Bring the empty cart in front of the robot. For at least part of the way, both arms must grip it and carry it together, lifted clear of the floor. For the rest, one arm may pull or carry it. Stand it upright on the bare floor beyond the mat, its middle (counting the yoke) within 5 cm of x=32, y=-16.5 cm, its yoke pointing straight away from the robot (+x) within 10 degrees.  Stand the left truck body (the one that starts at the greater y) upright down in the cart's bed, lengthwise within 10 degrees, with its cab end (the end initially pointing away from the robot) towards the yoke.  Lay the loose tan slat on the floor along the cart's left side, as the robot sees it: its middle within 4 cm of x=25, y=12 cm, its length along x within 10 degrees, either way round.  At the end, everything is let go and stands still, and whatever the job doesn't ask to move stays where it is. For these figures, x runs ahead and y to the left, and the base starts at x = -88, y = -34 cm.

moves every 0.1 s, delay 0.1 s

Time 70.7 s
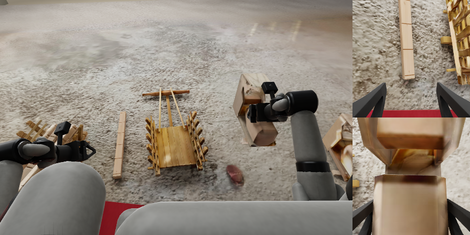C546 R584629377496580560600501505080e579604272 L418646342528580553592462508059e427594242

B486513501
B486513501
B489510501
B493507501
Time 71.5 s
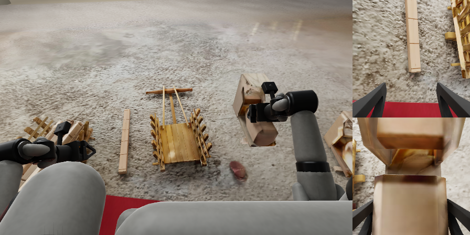C546 R584629377496580560600501505080e578604272 L418646342528580553592462508059e427594242

hold
R488501501
R475501501500499499490
R453500502500498500490
R441501502499498500490
R437501501499498500490
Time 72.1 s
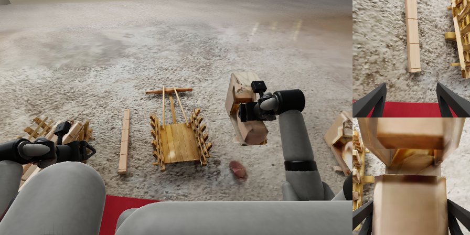C546 R572629378496580560600499508080e573605274 L418646342528580553592462508059e427594242

R438502501
R440503501499499500490
R439504501499499500490
R437503501499498501490
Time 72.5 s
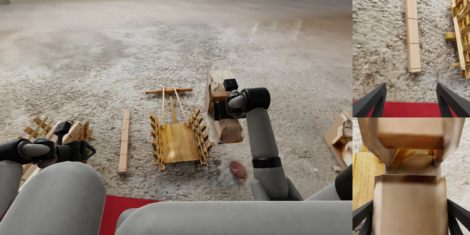C546 R547628379495580560599498511080e558606277 L418646342528580553592462508059e427594242

R436502502500498501490
R436501502
R435500502499498500490
R437507502498498501490
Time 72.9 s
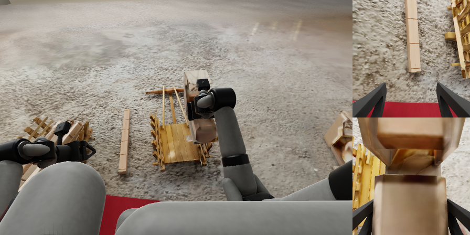C546 R523628380494580560599497513080e543604278 L418646342528580553592462508059e427594242

R440513502499498501490e454487500
R461528500497499500490e464491496
R475540497494498501490
R488546496493499501490
